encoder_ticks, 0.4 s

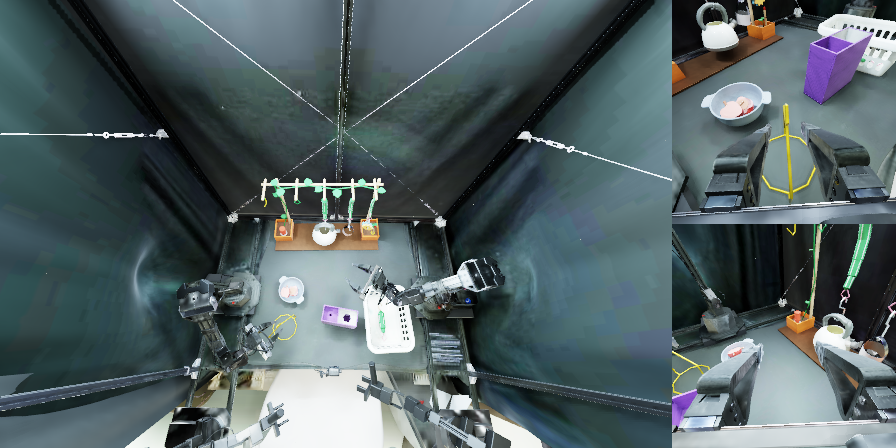R joints 12 -11 51 59 -53 -40, 56 -57 254, 50 86 -8, 86 -50 -2, 60. L joints -75 10 41 56 90 -147, -151 245 129, 63 -70 -34, -74 -67 0, 34. Camera -217 19 1254, 44 -1 -90, 2 -100 2
2186,1923,2628,2719,1440,1594,60,1190,2167,2516,2686,3070,378,34

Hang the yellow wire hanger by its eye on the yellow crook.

2184,1938,2636,2714,1445,1594,60,1198,2167,2519,2695,3063,370,34
